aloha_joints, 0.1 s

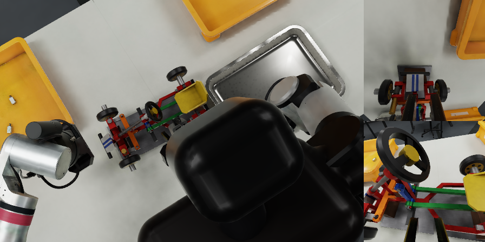R joints -52 -25 95 -112 34 97 22, 257 -6 121, 84 12 -53, 4 -99 -16, 20. L joints -44 63 -31 -112 67 78 -47, 341 200 165, 9 -24 -97, 100 0 9, 18. Camera 89 63 1285, 15 -9 -98, -53 -85 0
[-0.776, 1.091, -0.538, -1.947, 1.163, 1.364, -0.820, 0.37, -0.899, -0.440, 1.661, -1.960, 0.589, 1.701, 0.384, 0.41]

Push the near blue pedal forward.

[-0.776, 1.091, -0.538, -1.947, 1.163, 1.364, -0.820, 0.38, -0.886, -0.333, 1.706, -1.774, 0.622, 1.651, 0.304, 0.39]
